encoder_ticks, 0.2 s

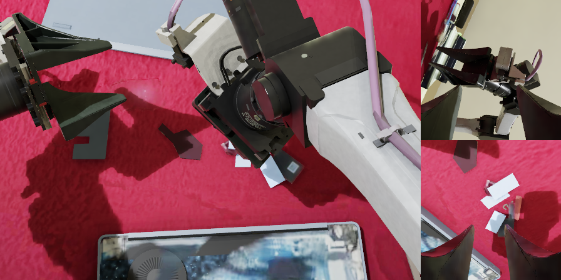R joints 24 116 95 -49 -12 -23, 392 -20 77, 22 33 -92, 77 -64 -4, 35. L joints 12 115 64 22 73 -90, 438 140 159, 45 -88 -14, 48 11 87, 65. Camera 158 12 702, 35 2 -94, 1 -100 -2
2324,3369,3129,1493,1911,1783,35,2188,3353,2779,2293,2880,1018,65

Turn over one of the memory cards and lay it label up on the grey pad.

2350,3399,3173,1454,2045,1921,35,2188,3353,2779,2293,2880,1018,66
